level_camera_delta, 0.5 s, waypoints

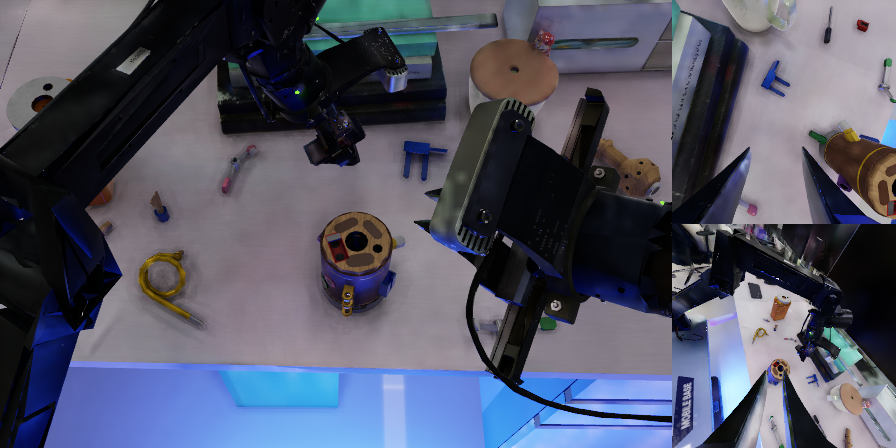R 64 367 206, -74 48 47, 36 -31 88, 17. L 2 591 426, 41 91 4, 35 -11 -93, 49. Camera 682, -1 88 48, 100 1 0

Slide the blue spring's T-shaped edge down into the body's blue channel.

R500500500500500500499 L552515532561548521482
